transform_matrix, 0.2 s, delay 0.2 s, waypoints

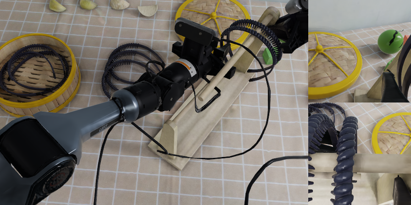R 544 -187 194, 42 67 -62, 86 -52 2, 11. L 513 -85 155, 79 -54 -29, -52 -84 17, 23. Camera 6 0 753, 50 6 -86, 12 -99 0
right matrix: 0.305 0.857 0.415 0.544 0.540 -0.515 0.665 -0.187 0.784 0.021 -0.620 0.194; gripper: 0.011
left matrix: 0.337 -0.515 0.788 0.513 -0.019 -0.841 -0.541 -0.085 0.941 0.167 -0.293 0.155; gripper: 0.023

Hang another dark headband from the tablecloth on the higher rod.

right matrix: 0.304 0.857 0.416 0.543 0.540 -0.515 0.665 -0.187 0.785 0.023 -0.619 0.195; gripper: 0.006
left matrix: 0.306 -0.606 0.734 0.493 -0.285 -0.794 -0.537 -0.068 0.908 -0.045 -0.416 0.158; gripper: 0.024
